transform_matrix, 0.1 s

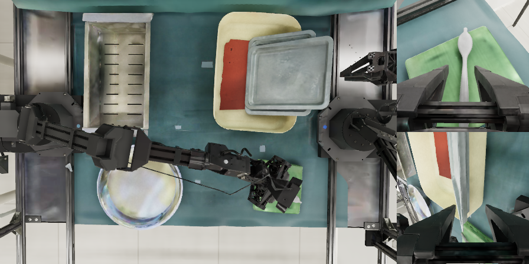R 151 -383 170, 4 71 -70, -6 -70 -71, 38. L -186 -250 74, -42 -68 -61, -86 51 2, 30. Camera 3 -3 859, -2 1 -100, 2 -100 -1
right matrix: 0.997 -0.056 0.044 0.151 -0.071 -0.697 0.714 -0.383 -0.009 -0.715 -0.699 0.170; gripper: 0.038
left matrix: -0.290 -0.862 -0.416 -0.186 -0.532 0.507 -0.678 -0.250 0.795 0.025 -0.606 0.074; gripper: 0.030

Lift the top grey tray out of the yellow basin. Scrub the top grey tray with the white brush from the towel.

right matrix: 0.999 -0.038 0.025 0.151 -0.044 -0.686 0.726 -0.379 -0.010 -0.727 -0.687 0.171
left matrix: -0.289 -0.857 -0.427 -0.192 -0.496 0.515 -0.699 -0.253 0.819 0.010 -0.574 0.096; gripper: 0.029
